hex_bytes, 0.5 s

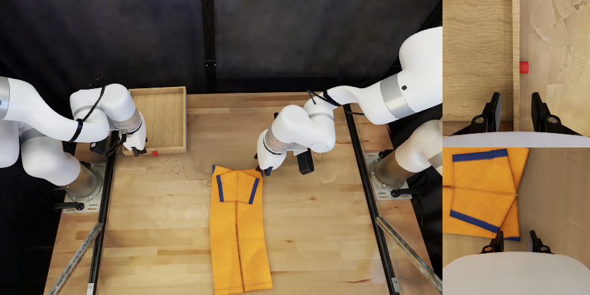R 131 891 364, -18 98 -1, -4 0 100, 37. L -280 893 432, -1 100 0, 5 0 -100, 37. Camera 964, 0 90 43, 100 0 0

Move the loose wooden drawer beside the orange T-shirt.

80080080080080080093D7F47FDA0980180080295A
